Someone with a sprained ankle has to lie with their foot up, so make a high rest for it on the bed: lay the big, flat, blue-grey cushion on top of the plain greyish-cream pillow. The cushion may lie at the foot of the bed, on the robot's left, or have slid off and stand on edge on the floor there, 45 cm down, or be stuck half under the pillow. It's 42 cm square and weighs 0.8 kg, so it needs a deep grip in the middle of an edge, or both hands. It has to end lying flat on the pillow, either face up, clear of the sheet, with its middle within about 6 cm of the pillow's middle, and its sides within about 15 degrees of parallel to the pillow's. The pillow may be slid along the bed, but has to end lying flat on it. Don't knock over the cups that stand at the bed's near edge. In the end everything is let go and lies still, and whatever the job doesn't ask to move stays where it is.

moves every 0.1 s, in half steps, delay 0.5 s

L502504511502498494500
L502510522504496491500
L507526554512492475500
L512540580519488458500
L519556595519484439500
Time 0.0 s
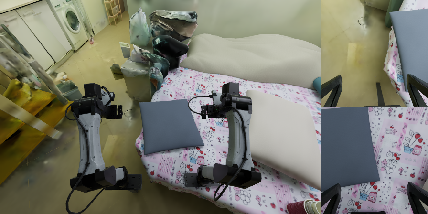C551 R567641353497589545600502503098 L433638350500587549600499502098

L527564601519484428500
L532574598518488415493
L535580591517490406493
L539582565514496403494
L543582543511502401500
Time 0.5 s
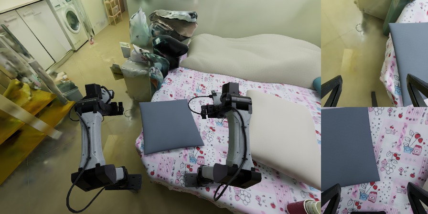C551 R567641353497589545600502503098 L432643361506582558599489506098

L549580513505512403495
L550582492501518404500
L556588460496526406500
L561592438491532408500
L566588418484534419500
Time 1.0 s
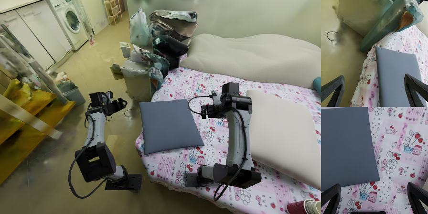C551 R567641353497589545600502503098 L433661383533559574582443508090

L568584408480536430500
L562572413481532445500
L555568420479528455500
L540550442481522467500
L528534461483516476500
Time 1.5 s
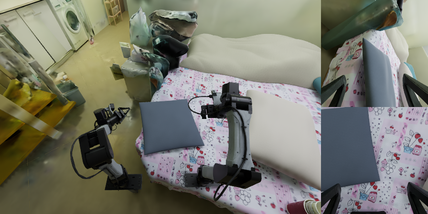C551 R567641353497589545600502503098 L440681382562526574543410495086

L517512479491510486500
L510502487495508492500
L507500492498506495500
L507500494499506497500
L504500495
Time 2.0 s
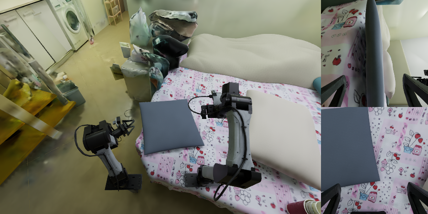C551 R567641353497589545600502503098 L450695368578510562516401496086

L504498495
L503496497
L503496499
hold
hold
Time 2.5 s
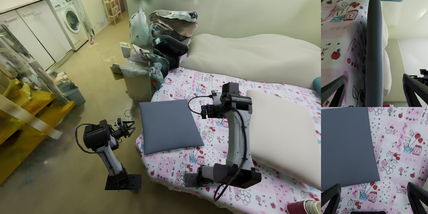C551 R567641353497589545600502503098 L451697367579509560511401500086

hold
hold
hold
hold
hold
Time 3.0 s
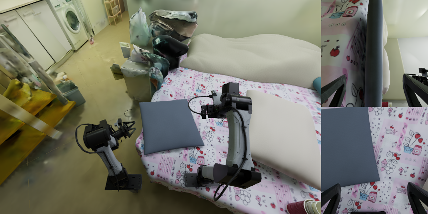C551 R567641353497589545600502503098 L451697366581508559510401500086

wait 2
L507500503500502500500
L516502504499504502500
L539504504499512504494
L559506508500518504494
L572500513507522509500
L575502516505520508500
R500500500501502503500 L575504516504518506500
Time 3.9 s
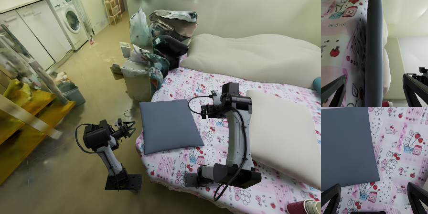C551 R567641353497589545600502503098 L452697366581508558510401500086

R501498498503504508500 L572506519504516506500
R501496498508506514500 L566512519499512504500
R501490496511510521500 L563514516495512502500
R498482493517514533500 L548514514494508500500
R495476492523518541500 L535512514496504500500
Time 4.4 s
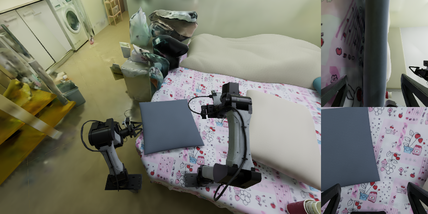C551 R567641353497589545600502503098 L465698366589511545512401500081

R491474490526520549500 L519510512494500500491
R488472491526520553500 L510508513496498500491
R487472490526520555500 L504506512496496500460
R484470492527520558500 L503506510496496500460
R483468493528520556500 L503506508496498500460
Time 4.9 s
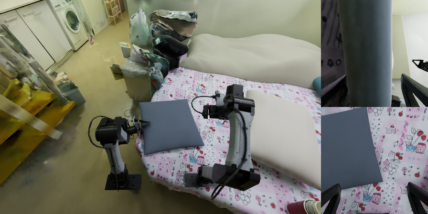C551 R569642352491587548599511497098 L478699367593512534514401496081

R483466493526518553500 L503506508496498499460
R484466492526518555500 L503504508498498499460
R486468492528518556500 L502504505496498500460
R486466492527518558500 L502500505500498500490
R485464490527518558500 L505494504
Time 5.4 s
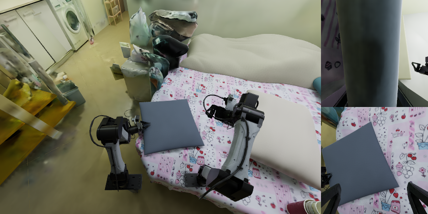C551 R572640350478575563590541484098 L479700368593512534514401497047

R485464488527518558500 L513474505498496493490
R485466488525518557500 L520456510494492487490
R486468486524516559500 L533434515490490481490
R486470486521516562500 L543412510488492476490
R489472485520516564500 L560394506492496476490
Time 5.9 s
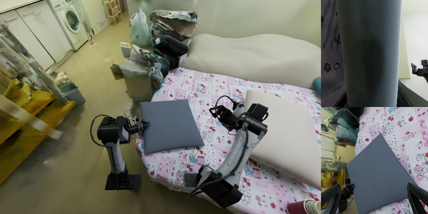C551 R573638349469555578571568480098 L480700368593512534513401497046

R489474483519516567500 L569374510499496476490
R488478480516516570500 L573342522513492477490
R490484481512516573500 L574318537523488479490
R491488484506512567500 L568304552531486480490
R496494488501510563500 L562290561538482480490
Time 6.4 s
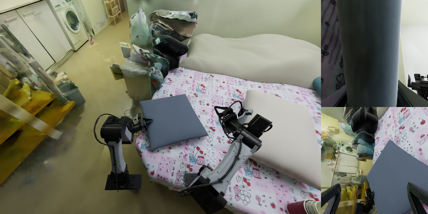C551 R574634349470530591547587487098 L486696373590509543508400506046

R499496491501508548500 L554276560542482480490
R503498493501508537500 L550262558544482481490
R504500495499506525500 L541252550544486481490
R506498496498506516500 L533242543547488480490
R505496498499506508500 L523228535549492478490
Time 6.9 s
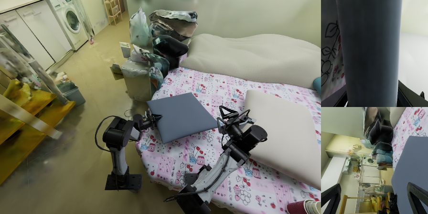C551 R574629346476505597519598499098 L502686377588510546501402519046

R505496498500506504500 L519216529552496477490
R505496498 L512214520552498477490
R505498498 L507214509554500476490
R504500500 L500232494554504476490
L498252482552506477490
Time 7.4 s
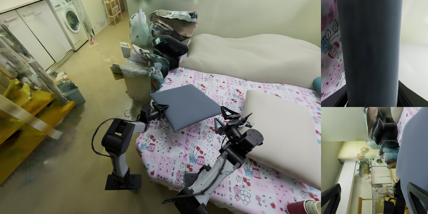C551 R573629345476501597501600499098 L513672389582514555502403523046

L496276473549506478490
L493292467549506478490
L492298465549506478490
L492298465549506478490
L492298465549506478490
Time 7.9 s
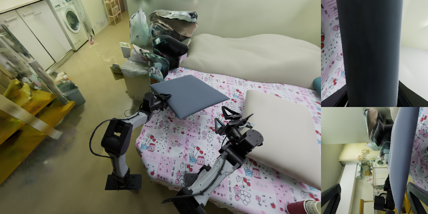C551 R573629345478500598499600499098 L516657398579514559501402521046

L492298465549506478490
L492304465547506480490
L492326465541506482490
L492370467531506486490
L492428476517504494490
L496490494
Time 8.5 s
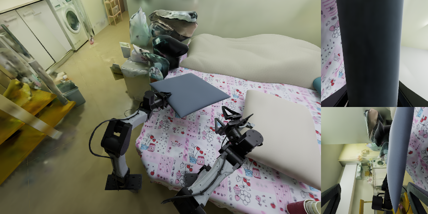C551 R573629345479500598499600499098 L516653399580513559501402520046

L497534514490496503490
L497550525488492504490
L494546526488490504490
L494542526490490503490
L496542522490492503490
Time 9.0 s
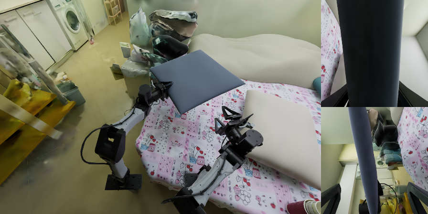C551 R573629345479500598499600500098 L516624393583490554491401495046

L499536514492496503490
L500526506
L501514498
L503504493
L503500493
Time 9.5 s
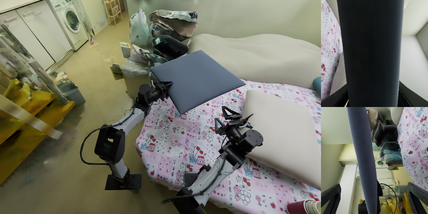C551 R573629345479500598499600500098 L516625393583491555491400497046

L503500493
L502498494
L502496494
L501496496
L501496496
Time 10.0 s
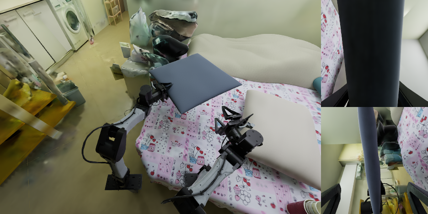C551 R573629345479500598499600500098 L516630395582494558492400500046

L501496498
L498496499
L498496499
L500496500
L500496500
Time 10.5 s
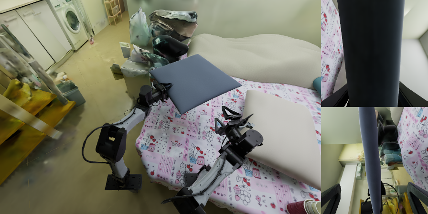C551 R573629345479500598499600500098 L516630395582494557493400501046

L498496499
L498496499
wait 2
R496500509
R495498517501498498500 L501496498
R490498543
R487502566498500499500
R490502580498502499500
R498496583500508496500
R496486587500510494500
R491476589503510493500
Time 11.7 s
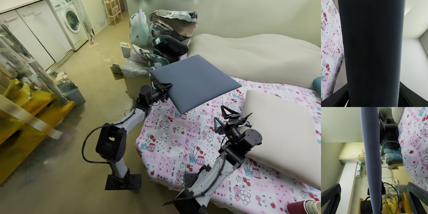C551 R572628346476500597501600501098 L516630395582494556493400501046

R494468588505508491500
R493464583507508492500
R491466583507506494495
R487468583507506494495
R492470565506506496500
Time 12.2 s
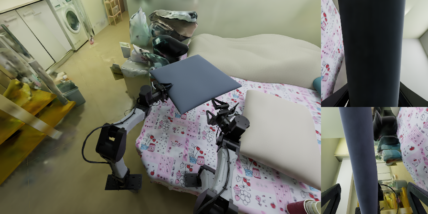C551 R566633363470504595500600496098 L516630395582494556493400501046

R496470548506506496500
R502470527506506496492
R504470517505504498492
R504474512505502498460
R505476510504502500460
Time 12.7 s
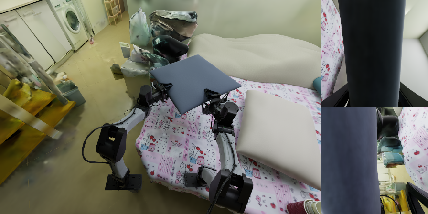C551 R561633380469505595503600496094 L516630395582494556493400501046

R503490510498502506460
R505504510493504508460 L507488494512502502490
R505502510493504506460 L507488494510502502490
R505502508496504505460 L507490494508502501490
R506506507496504505460 L507494494507502503490
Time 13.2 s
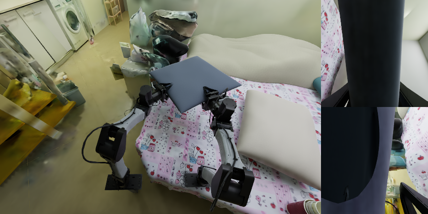C551 R561629384470501595508600501065 L515631395581495558491400504046

R507508505496504505460 L507496494506502502490
R505506504 L507496494506502502490
R506504502 L507496494
R506502502 L507496494
R504502501 L507498494
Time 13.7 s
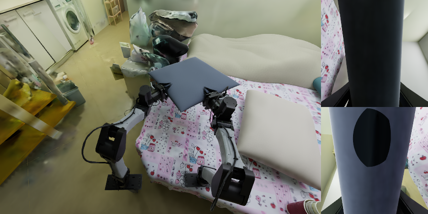C551 R561628384470502595507600501048 L515630396581494559491400503046

R504500501 L507498494
R504500501 L507498494
L505498493
L504498495
L504500495
L502500494
L502500494
